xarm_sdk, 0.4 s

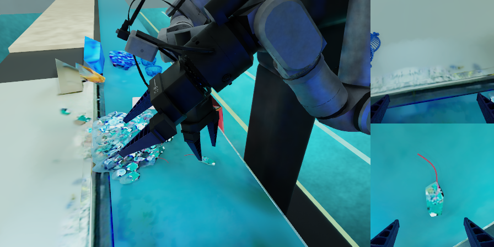R 231 78 43, -11 14 -98, -75 -66 -1, 74. L 438 234 237, 80 -9 -59, -14 -99 -5, 103. Camera 445 614 481, -24 -82 -52, -96 28 0
right.set_servo_cartesian([231.2, 77.9, 43.2, -179.6, 10.2, -48.9])
right.set_gripper_position(608)
left.set_servo_cartesian([438.2, 233.7, 236.8, -175.5, -53.8, -11.8])
left.set_gripper_position(850)

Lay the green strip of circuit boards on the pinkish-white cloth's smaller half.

right.set_servo_cartesian([228.3, 72.8, 13.8, -179.9, 9.9, -49.5])
right.set_gripper_position(301)
